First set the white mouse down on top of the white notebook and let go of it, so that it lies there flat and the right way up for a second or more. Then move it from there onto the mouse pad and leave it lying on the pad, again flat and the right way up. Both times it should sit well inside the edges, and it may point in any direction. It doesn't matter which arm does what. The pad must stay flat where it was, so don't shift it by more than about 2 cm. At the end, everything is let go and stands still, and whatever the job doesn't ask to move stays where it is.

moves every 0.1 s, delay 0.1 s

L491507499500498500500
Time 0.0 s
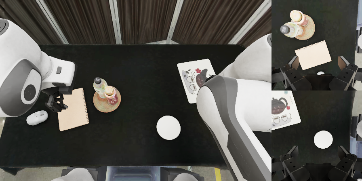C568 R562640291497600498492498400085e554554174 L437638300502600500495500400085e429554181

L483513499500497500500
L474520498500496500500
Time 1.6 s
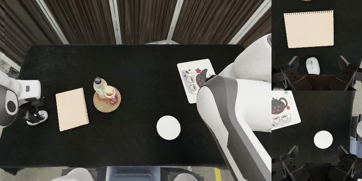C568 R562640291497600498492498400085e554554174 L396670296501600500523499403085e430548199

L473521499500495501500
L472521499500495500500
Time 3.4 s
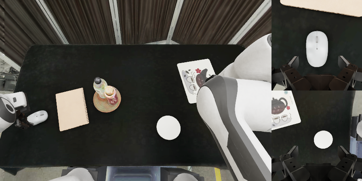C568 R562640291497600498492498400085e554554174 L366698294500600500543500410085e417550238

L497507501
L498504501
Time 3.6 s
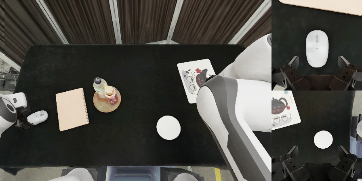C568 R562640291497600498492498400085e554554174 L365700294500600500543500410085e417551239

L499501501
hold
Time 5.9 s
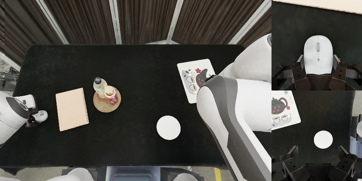C568 R562640291497600498492498400085e554554174 L367710295500600500542500409059e414556251

L501491500500500500460
L502481501
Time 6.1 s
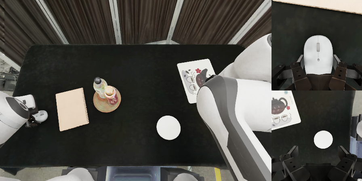C568 R562640291497600498492498400085e554554174 L367710295500600500542500409059e414555250

L510472503500495500490
L516471503500491500490
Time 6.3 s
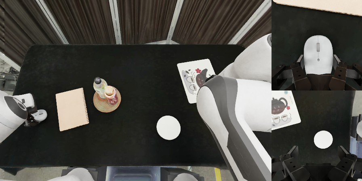C568 R562640291497600498492498400085e554554174 L368706296500600500543500410059e415554247

L524479504499488501490
L526485506499485500490
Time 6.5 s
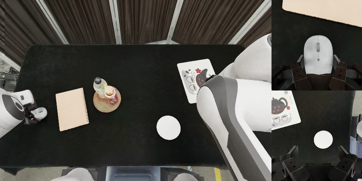C568 R562640291497600498492498400085e554554174 L372701297500600500550500413059e418551241

L528489508500484500490
L529491508500484500490
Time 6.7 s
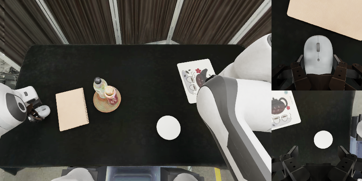C568 R562640291497600498492498400085e554554174 L377698299500600500560500420059e420549237

L531494508500484501490
L532496509500484500490
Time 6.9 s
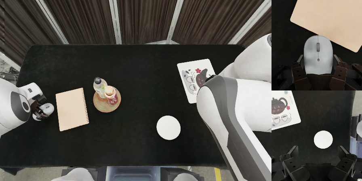C568 R562640291497600498492498400085e554554174 L382697300500600500567500426059e421549235

L532498509500483500490
L531499509500483500490
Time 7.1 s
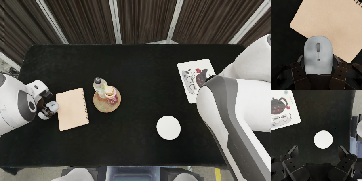C568 R562640291497600498492498400085e554554174 L388697302500600500575500434059e422548234

L532501509500484500490
L531503510500484501490
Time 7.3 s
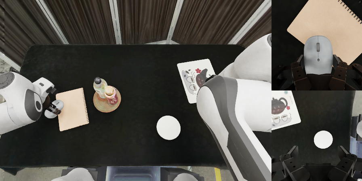C568 R562640291497600498492498400085e554554174 L397697304500600500585499447059e424548234

L528508508500486500490
L523511507500489500490
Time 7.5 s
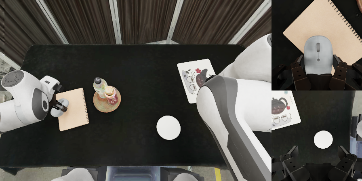C568 R562640291497600498492498400085e554554174 L403698306500600499590500457059e425548235

L515509505501492500490
L509508505501497501490
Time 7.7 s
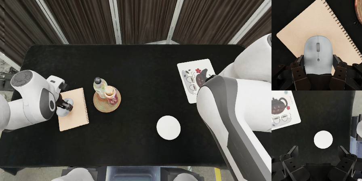C568 R562640291497600498492498400085e554554174 L407700307500600499593499463059e426549238

L507509503
L505510502
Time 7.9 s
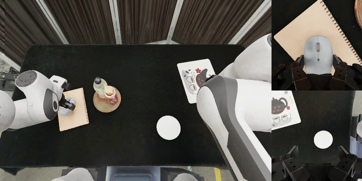C568 R562640291497600498492498400085e554554174 L409702308500600500594500465059e427550241

L504508503
L502503502
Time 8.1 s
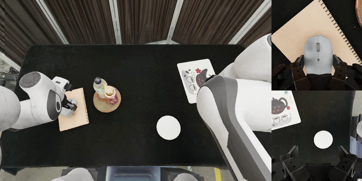C568 R562640291497600498492498400085e554554174 L410704308500600500594500465059e427551243

L501504501
L500505501
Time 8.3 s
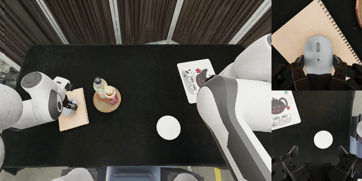C568 R562640291497600498492498400085e554554174 L410705308500600500594500465059e427551245

L501507501
L500506501
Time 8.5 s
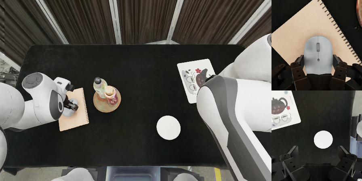C568 R562640291497600498492498400085e554554174 L411707308500600500594500465059e427552246

L500503501
hold
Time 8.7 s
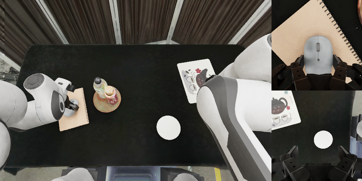C568 R562640291497600498492498400085e554554174 L411708308500600500594500465059e428552248

hold
hold
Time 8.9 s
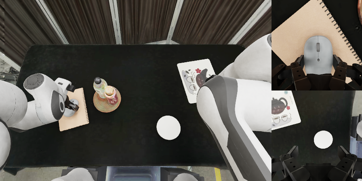C568 R562640291497600498492498400085e554554174 L411708308500600500594500465059e428552248

hold
R490503499500498500500 L499499500500500500526
R480507498500495500500 L499498500500500500526
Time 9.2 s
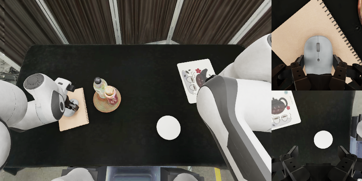C568 R562640291497600498492498400085e554554174 L411708308500600500594500465059e428552248

R470511497500493500500 L500497500500500500526
R469511497501493500500 L500496500500500500520
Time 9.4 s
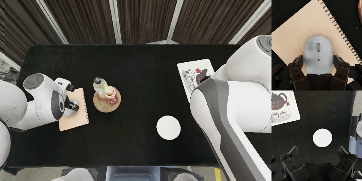C568 R559641291497600498496498400085e555554174 L411708308500600500594500465065e428552248

R469511498501493500500 L500486499500500500510
R468511498500493500500 L500477498
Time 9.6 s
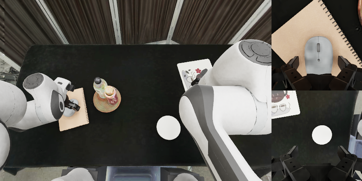C568 R551644290498600498503498400085e556554174 L411707309500600500594500465084e427552246

R467512497500493500500 L498467496499499500500
R466512498500493500500 L495464494499497500500
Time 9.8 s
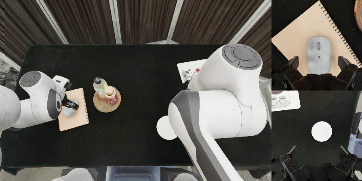C568 R544646289498600498508498400085e557554174 L410702309500600501594500465085e427550241

R469511498500494500500 L494467494
R469511498500493500500 L488472489500497500500
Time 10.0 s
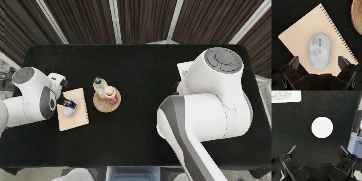C568 R537648289498600498514498401085e557553176 L409694308500600500595500467085e427548232

R468511499500493500500 L481477485499495500500
R468511498500493500500 L478479484499495500500
